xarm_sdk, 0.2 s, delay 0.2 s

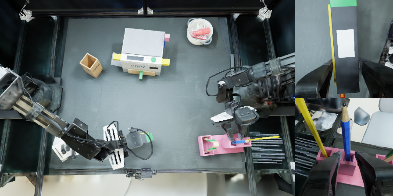R -195 -334 124, -87 -27 -41, -29 96 -1, 23. L -205 84 77, 10 -36 -93, -96 -27 0, 40. Camera -236 -4 906, 25 0 -97, -1 -100 0
right.set_servo_cartesian([-195.0, -334.3, 123.9, -178.8, -65.7, -164.4])
right.set_gripper_position(332)
left.set_servo_cartesian([-205.0, 83.5, 77.0, -179.7, -21.9, -74.5])
left.set_gripper_position(571)

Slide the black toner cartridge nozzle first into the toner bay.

right.set_servo_cartesian([-177.4, -326.8, 131.6, -179.1, -65.7, -164.9])
right.set_gripper_position(558)
left.set_servo_cartesian([-205.5, 83.1, 77.6, -179.8, -22.0, -74.6])
left.set_gripper_position(282)
